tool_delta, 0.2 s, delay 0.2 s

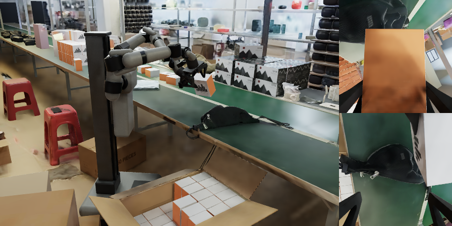R 150 375 1527, 33 90 28, 69 -43 59, 83. L 165 420 1648, 82 47 -32, 53 -43 73, 62. Camera 1092, 0 34 94, 100 0 0

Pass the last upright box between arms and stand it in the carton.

R514531493499502490502 L487495503502498503460
